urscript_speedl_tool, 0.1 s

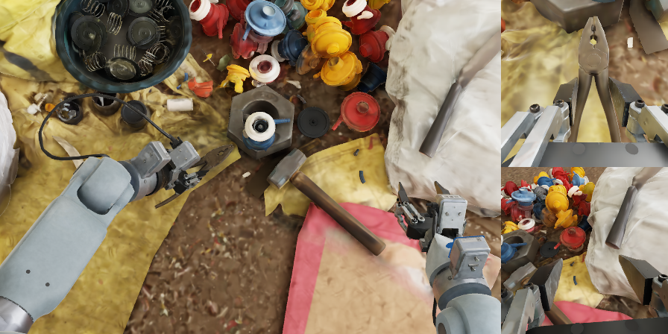R 292 973 233, -4 58 81, 100 2 3, 62. L -104 1168 324, 48 80 35, 57 1 -82, 33. Camera 1222, 0 96 27, 100 0 0

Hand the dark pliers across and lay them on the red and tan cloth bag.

speedl(in_tool([-0.073, -0.093, -0.007, 0.50, -0.11, -0.49]), a=5) # right
rq_move(117) # right
speedl(in_tool([0.037, 0.128, -0.009, -0.23, 0.06, 0.35]), a=5) # left
rq_move(255) # left
